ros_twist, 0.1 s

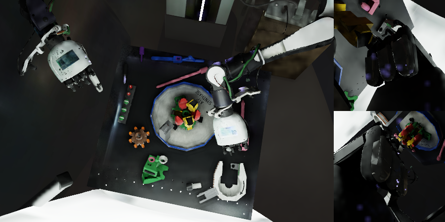R 427 -268 208, -16 42 -89, -74 -65 -17, 91, tips 13 132 73, 16 14 81, 16 74 8, 35 72 0, 52 73 -14. L 473 166 45, 10 -15 -98, 85 52 1, 35, tips 33 -100 69, 30 -37 71, 21 -72 11, 36 -69 -3, 50 -67 -14. Camera 735 22 1182, -25 -5 -97, -22 98 0

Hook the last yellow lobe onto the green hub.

right_twist: {linear: {x: 0.000, y: 0.000, z: 0.000}, angular: {x: 0.00, y: 0.00, z: 0.00}}
right_gripper: {position: 0.095}
right_thumb: {thumb_x: 0.000, thumb_y: 0.000, thumb_z: 0.000}
right_index: {index_x: 0.000, index_y: 0.000, index_z: 0.000}
right_middle: {middle_x: 0.000, middle_y: 0.000, middle_z: 0.000}
right_ring: {ring_x: 0.000, ring_y: 0.000, ring_z: 0.000}
right_little: {little_x: 0.000, little_y: 0.000, little_z: 0.000}
left_twist: {linear: {x: -0.006, y: 0.011, z: -0.014}, angular: {x: 0.03, y: 0.01, z: 0.06}}
left_gripper: {position: 0.041}
left_thumb: {thumb_x: 0.000, thumb_y: 0.000, thumb_z: 0.000}
left_index: {index_x: 0.000, index_y: 0.000, index_z: 0.000}
left_middle: {middle_x: 0.000, middle_y: 0.000, middle_z: 0.000}
left_ring: {ring_x: 0.000, ring_y: 0.000, ring_z: 0.000}
left_little: {little_x: 0.000, little_y: 0.000, little_z: 0.000}
